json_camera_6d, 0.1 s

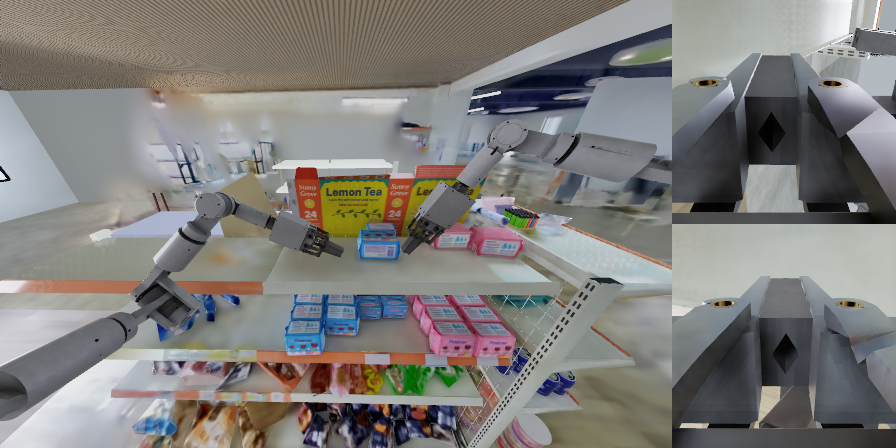R 217 72 568, -43 76 49, 90 38 21, 0. L 5 83 582, 90 40 16, 43 -82 -39, 0. Base. Camera 779, -1 -90 -44
{"right": {"position": [0.217, 0.072, 0.568], "rotation": [0.027, -0.528, 0.849, 0.900, 0.382, 0.209], "gripper": 0.000}, "left": {"position": [0.005, 0.083, 0.582], "rotation": [0.021, -0.418, 0.908, 0.430, -0.817, -0.386], "gripper": 0.000}, "base": [0.000, 0.000, 0.000]}

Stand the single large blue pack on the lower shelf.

{"right": {"position": [0.222, 0.066, 0.577], "rotation": [0.027, -0.528, 0.849, 0.900, 0.382, 0.209], "gripper": 0.000}, "left": {"position": [0.009, 0.078, 0.590], "rotation": [0.022, -0.422, 0.907, 0.435, -0.813, -0.388], "gripper": 0.000}, "base": [0.000, 0.000, -0.001]}
